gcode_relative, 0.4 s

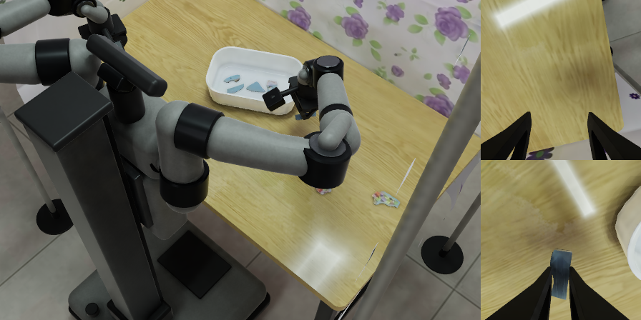R 422 -150 86, 0 1 -100, 49 87 1, 15. L 199 309 146, 0 -1 -100, -94 34 0, 50. Base. Camera -359 -639 1260, 41 37 -84, 67 -74 0

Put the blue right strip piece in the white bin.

T1 G91 G1 X3.5 Y82.9 Z15.5 A-0.4 B-0.6 C-22.4 S9.7
T2 G91 G1 X1.0 Y-0.1 Z1.1 A0.2 B-0.2 C-0.2 S50.2
